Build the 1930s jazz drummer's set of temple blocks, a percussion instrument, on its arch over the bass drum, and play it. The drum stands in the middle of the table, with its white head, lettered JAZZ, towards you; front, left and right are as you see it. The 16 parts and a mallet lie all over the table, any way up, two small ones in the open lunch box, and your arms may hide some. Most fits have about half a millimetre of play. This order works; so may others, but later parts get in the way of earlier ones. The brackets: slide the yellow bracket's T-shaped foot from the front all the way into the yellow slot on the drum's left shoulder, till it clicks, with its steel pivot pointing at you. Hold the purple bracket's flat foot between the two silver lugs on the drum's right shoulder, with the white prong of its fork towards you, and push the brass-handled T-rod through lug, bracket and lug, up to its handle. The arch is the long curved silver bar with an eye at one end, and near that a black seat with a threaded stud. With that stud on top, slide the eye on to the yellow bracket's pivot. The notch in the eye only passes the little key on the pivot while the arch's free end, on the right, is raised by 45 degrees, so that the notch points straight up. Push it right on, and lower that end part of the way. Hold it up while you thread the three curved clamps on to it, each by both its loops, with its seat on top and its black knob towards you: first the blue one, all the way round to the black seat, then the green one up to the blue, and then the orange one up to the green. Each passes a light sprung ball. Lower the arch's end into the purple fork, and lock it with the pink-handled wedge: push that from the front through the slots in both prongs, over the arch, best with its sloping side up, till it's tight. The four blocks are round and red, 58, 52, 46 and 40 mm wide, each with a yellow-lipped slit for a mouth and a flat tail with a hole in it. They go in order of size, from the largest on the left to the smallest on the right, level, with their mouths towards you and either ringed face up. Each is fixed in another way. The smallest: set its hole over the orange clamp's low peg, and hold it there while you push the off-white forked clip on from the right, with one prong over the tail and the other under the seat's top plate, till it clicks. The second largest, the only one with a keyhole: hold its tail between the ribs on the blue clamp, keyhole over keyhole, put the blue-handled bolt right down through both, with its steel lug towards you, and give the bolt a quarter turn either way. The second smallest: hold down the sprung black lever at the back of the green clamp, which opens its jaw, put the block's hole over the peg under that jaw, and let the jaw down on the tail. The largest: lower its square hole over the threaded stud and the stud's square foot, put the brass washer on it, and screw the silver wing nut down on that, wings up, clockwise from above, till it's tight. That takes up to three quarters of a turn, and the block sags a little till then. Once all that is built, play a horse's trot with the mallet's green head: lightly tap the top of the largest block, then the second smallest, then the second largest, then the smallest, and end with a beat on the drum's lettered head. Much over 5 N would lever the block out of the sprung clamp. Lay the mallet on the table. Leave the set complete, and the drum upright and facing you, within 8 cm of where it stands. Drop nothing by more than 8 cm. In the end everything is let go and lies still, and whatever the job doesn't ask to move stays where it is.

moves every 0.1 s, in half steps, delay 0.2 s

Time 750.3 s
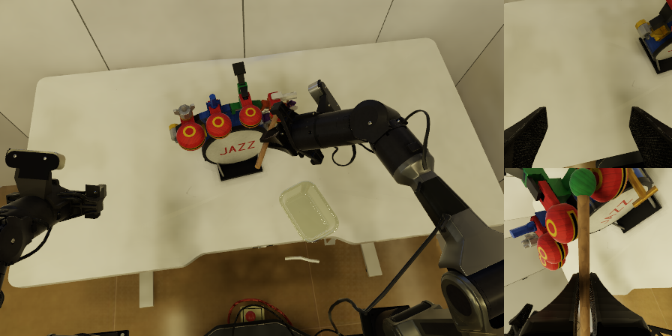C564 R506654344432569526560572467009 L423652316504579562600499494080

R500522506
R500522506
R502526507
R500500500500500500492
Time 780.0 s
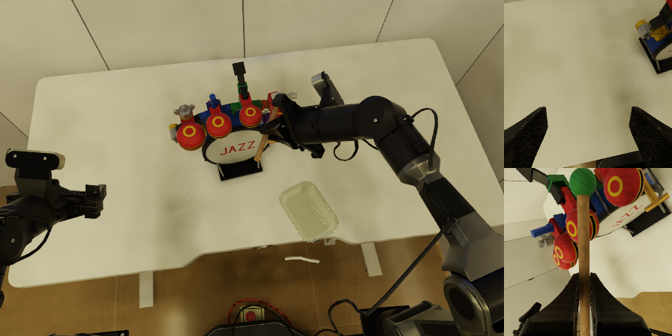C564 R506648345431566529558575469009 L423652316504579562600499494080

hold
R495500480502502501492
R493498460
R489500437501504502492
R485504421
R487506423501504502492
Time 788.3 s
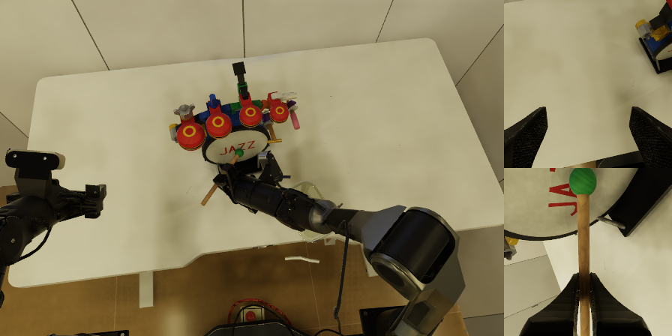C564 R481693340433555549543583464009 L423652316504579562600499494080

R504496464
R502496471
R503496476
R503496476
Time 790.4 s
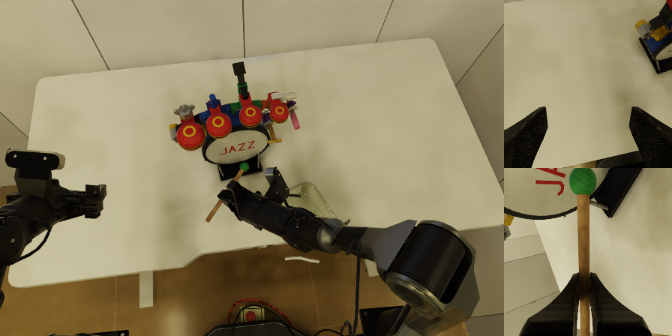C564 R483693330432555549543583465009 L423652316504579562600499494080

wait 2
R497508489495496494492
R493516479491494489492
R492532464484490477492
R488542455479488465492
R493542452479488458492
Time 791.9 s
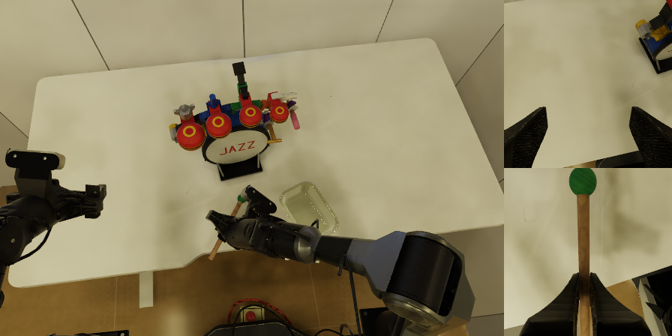C564 R484704312467591526582541460009 L423652316504579562600499494080

R436508527494500469492
R433510529495500474492
R460512517495502480492
R460514517495502480492
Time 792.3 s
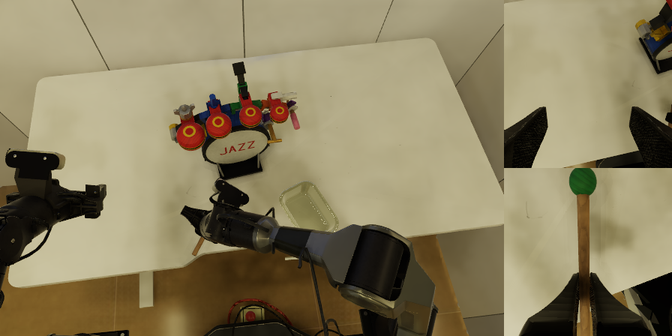C564 R471705316481595524587528460009 L423652316504579562600499494080

R455514518495502480492
R451512519495500480492
R469512512494500484492
R486526506496502486492
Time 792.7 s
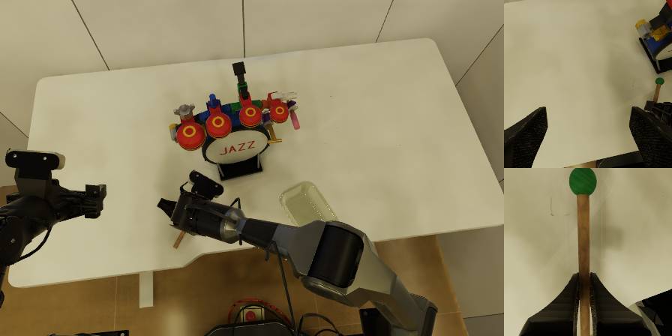C564 R461705320487597523589521460009 L423652316504579562600499494080

R497536503495502488492
R499538502496502491492
R502530501498502491492
R504526501498502493492
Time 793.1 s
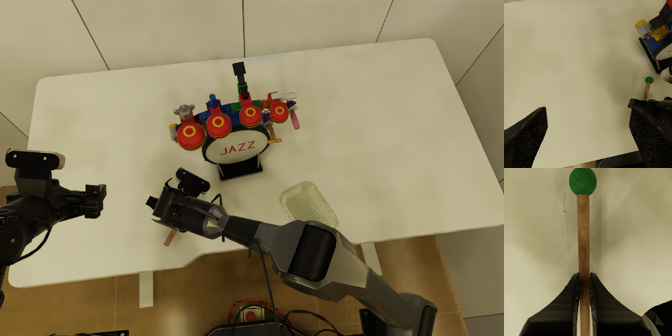C564 R458709321491597521590517460009 L423652316504579562600499494080

R504524501500502494492
R506524502
R506524502
R508524502
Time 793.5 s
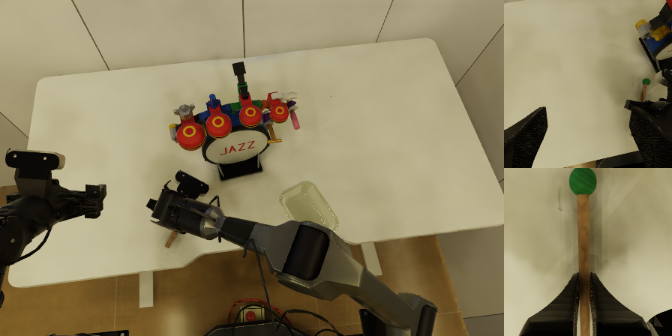C564 R458712321492598520590516460009 L423652316504579562600499494080

R506526502
R508522502
R510520501499502496492
R512518501500502494492
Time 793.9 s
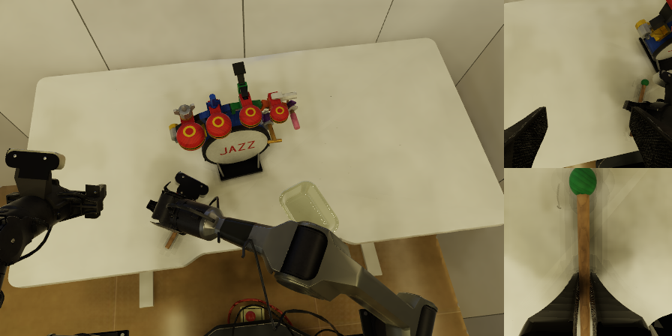C564 R457713321492598520590516460009 L423652316504579562600499494080

R510516501500502494492
R510514503499504496492
R510514503499504496492
R510514503499504496492
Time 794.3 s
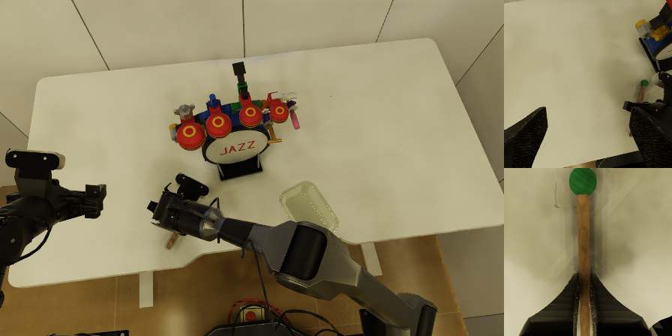C564 R458714320492598520590516460009 L423652316504579562600499494080

R510514503500504494492
R510514501500504494492
R510512501
R510510503
R510510503
R510510503
R508510502
R508510502
R508510502
R508510502
R508510502
R508510502
R508510502
R510510503
R508510502
R508510502
R510510503
R508510502
R508510502499502496520
R508510502499502496520
R508510502499502496514
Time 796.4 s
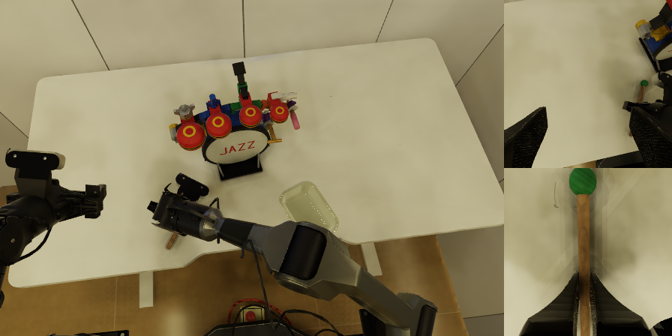C564 R458714320492598520590516460014 L423652316504579562600499494080

R508510500
R508510500
R508506502
R508508502
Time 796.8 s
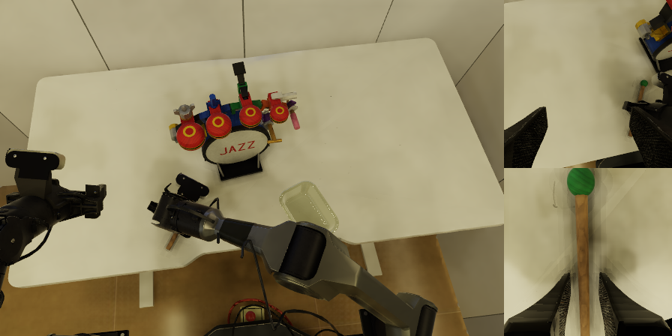C564 R458715320492598520590515460027 L423652316504579562600499494080

R506508500
R506508500
R506508500
R506508500
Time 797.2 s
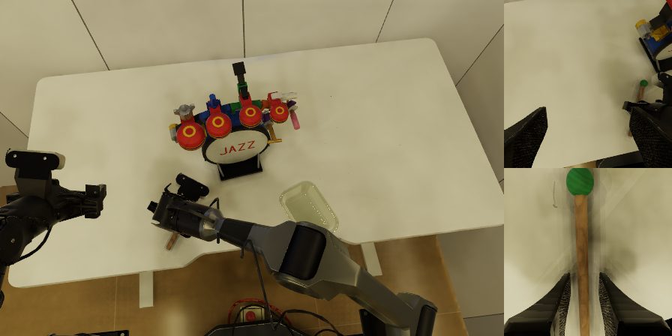C564 R458715320492598520590515460028 L423652316504579562600499494080

R506506500
R506508500
R506508500
R506506500
R506508502
R508508502
R506506500
R506506500
R506508500
R506508500
R506508500
R506508500
R508508500
R506506502
R506506502
R504506499
R504506501
R504506501
R504506501
R504506499
R504506501
R504498499
R507488498
R508470494
R509454492
R513428489502500499540
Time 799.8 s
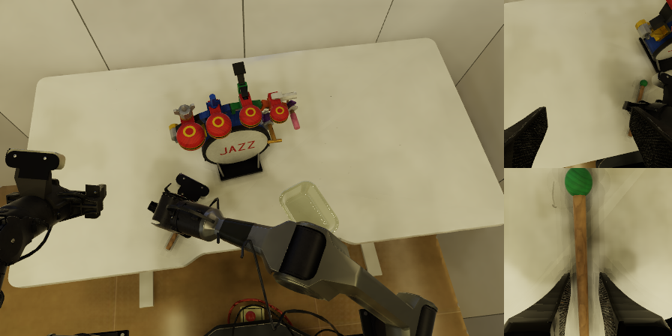C564 R458715320494598520590514460028 L423652316504579562600499494080

R513404489503498503540
R541396487509490505527
R569398485515482504508
R595408482522474502500
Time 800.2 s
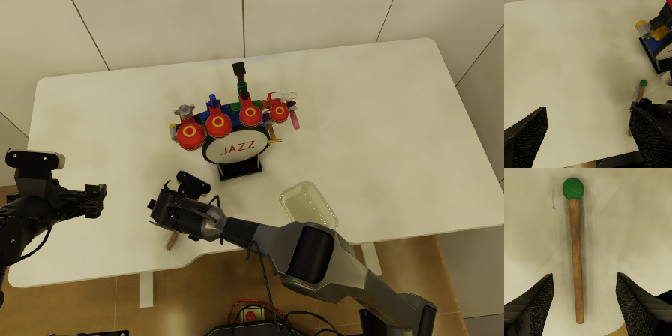C564 R462703318494598520591514460068 L423652316504579562600499494080

R601414481526470505500
R605416482527468506500
R605414482527468508500
R607414483527466506500
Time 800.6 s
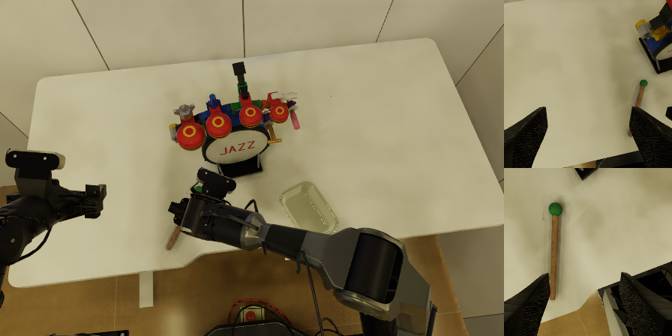C564 R479689315490595530595518475069 L423652316504579562600499494080

R607416483526466505500
R609416484526468505500
R609418484526468505500
R613418485528468504500
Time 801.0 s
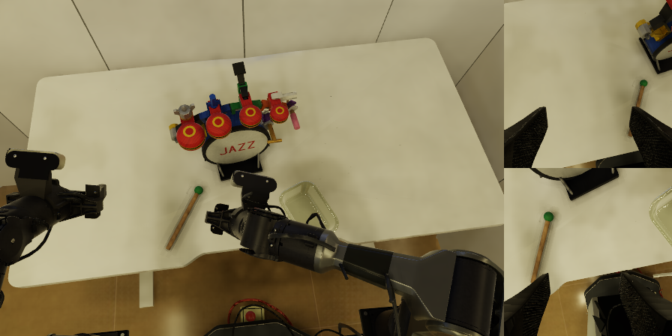C564 R497675310481590539597523495069 L423652316504579562600499494080

R613420485528468504500
R615420483527470501500
R620422482525470501500
R616428481525470499500
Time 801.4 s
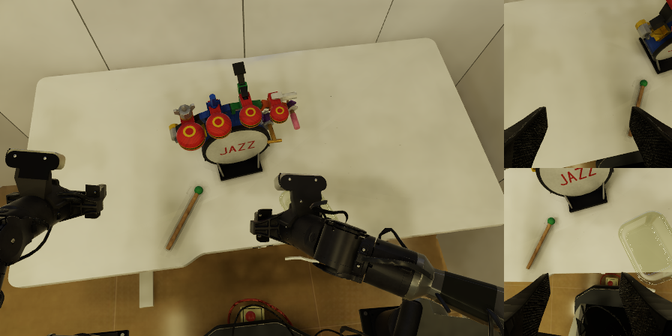C564 R515661308470582548595526516069 L423652316504579562600499494080

R609432482525470499500
R575446507531472494500
R542458529534472491500
R515472527527480493500
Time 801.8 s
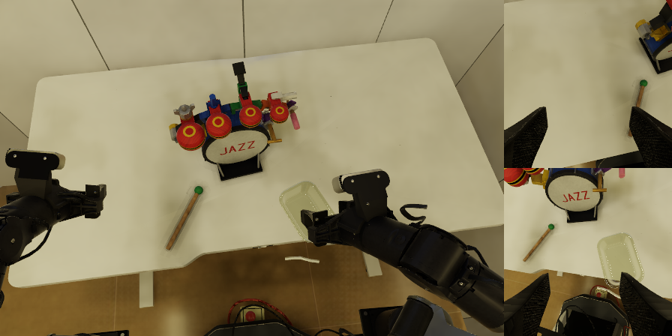C564 R533649306461575554591523534069 L423652316504579562600499494080

R498478535526484495500
R493480540524490496500
R492482541524490496500
R491488537520492497500
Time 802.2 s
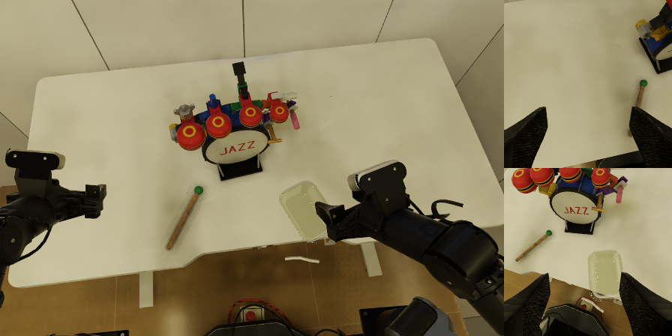C564 R535645311459569560588513545069 L423652316504579562600499494080

R491492531517492499500
R490494526513494499500
R493494525513496499500
R493494523511496499500
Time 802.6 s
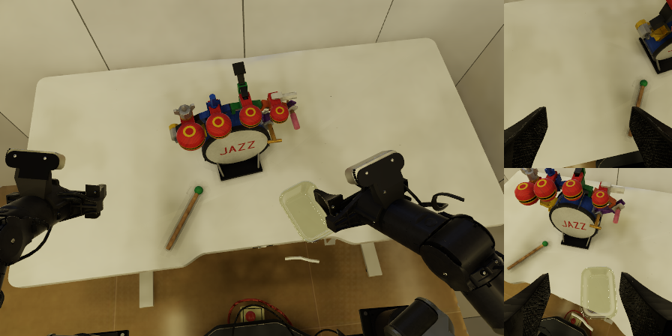C564 R534643316458564564586507550069 L423652316504579562600499494080

R493494523511496499500
R494494521511496499500
R495496517509498498500
R497498512
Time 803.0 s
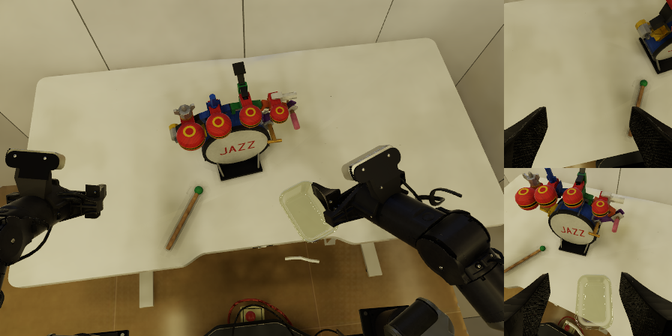C564 R533643319457561567585503552069 L423652316504579562600499494080

R498500508
R498500506
R498500506
R498500506
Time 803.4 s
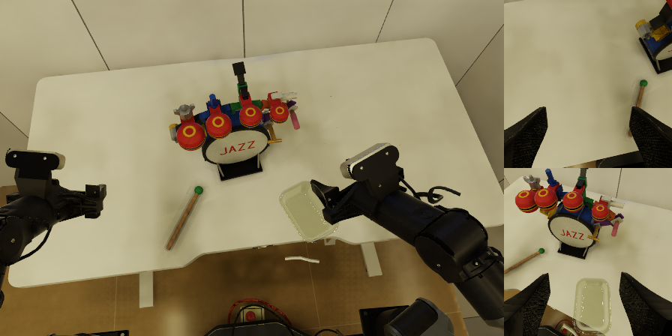C564 R533643320457560567585502552069 L423652316504579562600499494080

R498500506
R498500506
R498498506
R498500506
R499500504
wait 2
R499498504
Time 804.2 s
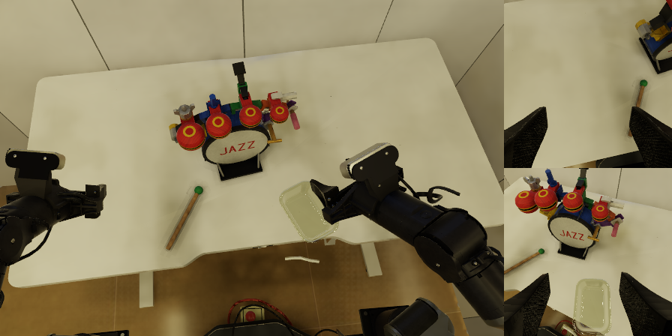C564 R533643320457560568585502552069 L423652316504579562600499494080

hold
hold
hold
hold
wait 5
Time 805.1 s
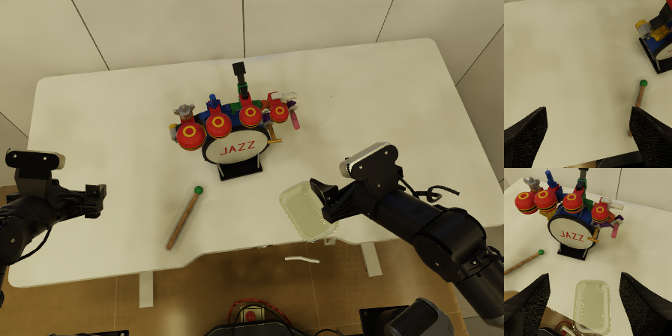C564 R533642320457560568585502552069 L423652316504579562600499494080

hold
hold
hold
hold
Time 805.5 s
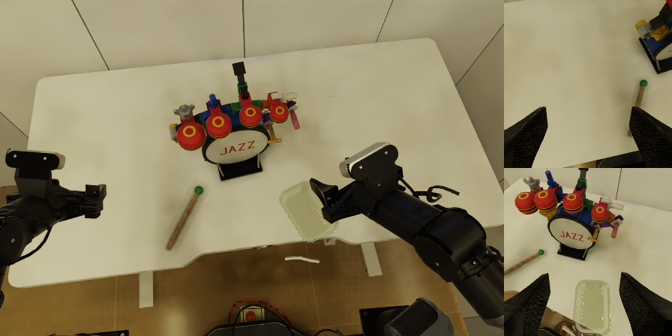C564 R533642320457560568585502552069 L423652316504579562600499494080

hold
hold
hold
hold
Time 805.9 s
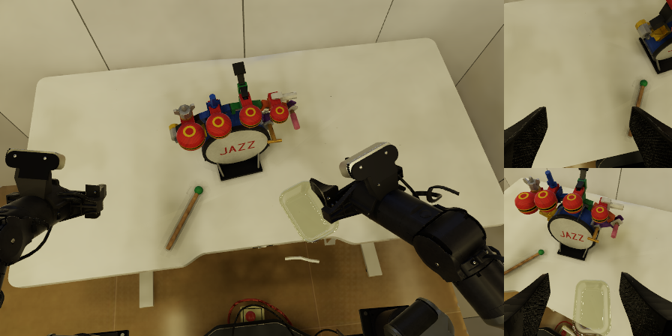C564 R533642320457560568585502552069 L423652316504579562600499494080

hold
hold
hold
hold
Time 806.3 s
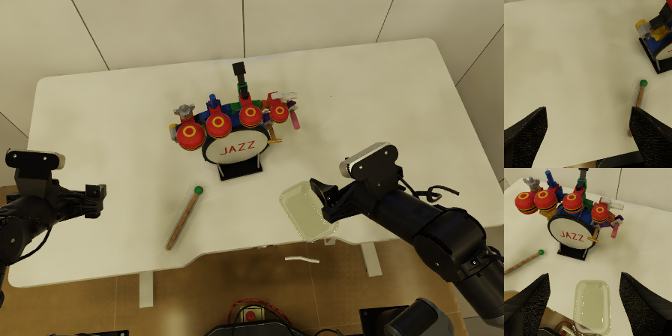C564 R533642320457560568585502552069 L423652316504579562600499494080

done
